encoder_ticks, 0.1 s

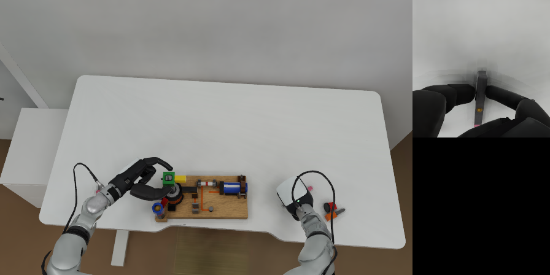R joints -45 -55 111 48 -9 -10 -34, 358 -311 12, 18 -19 -96, 81 58 4, 11, tips -11 98 187, -10 125 189, -17 98 120, -37 101 116, -58 103 121. L joints -59 70 -98 23 -75 -27 -21, 375 82 191, 0 -96 -27, 100 2 -4, 50, tips -6 71 201, -4 136 206, 5 92 124, 26 97 121, 46 101 126. Camera -3 -30 1193, 45 0 -89, 0 -100 0
1533,1423,3308,2591,1942,1934,1666,11,-11,98,187,-10,125,189,-17,98,120,-37,101,116,-58,103,121,1377,2847,928,2315,1198,1736,1809,50,-6,71,201,-4,136,206,5,92,124,26,97,121,46,101,126

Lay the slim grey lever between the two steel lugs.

1520,1399,3309,2548,1938,1946,1679,0,-11,98,187,-10,125,189,-17,98,120,-37,101,116,-58,103,121,1377,2847,928,2315,1198,1736,1809,57,-6,72,201,-4,135,206,5,92,124,26,97,121,46,101,126
